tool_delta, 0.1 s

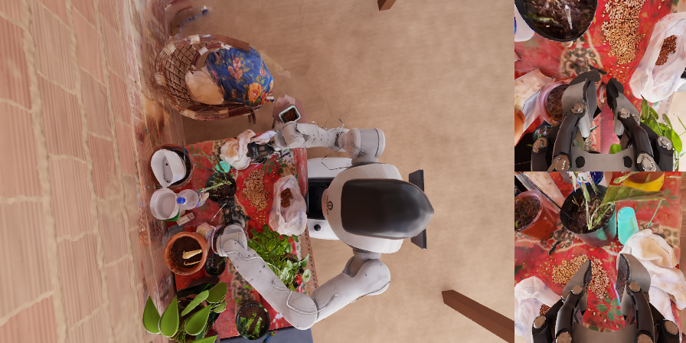R -38 1203 145, -77 52 -38, -31 21 93, 31. L -94 1157 -104, 0 92 38, 98 -8 19, 8. Camera 1452, 0 100 7, 100 0 0

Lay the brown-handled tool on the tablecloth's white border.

R520482492509503502499 L514499486498507491492
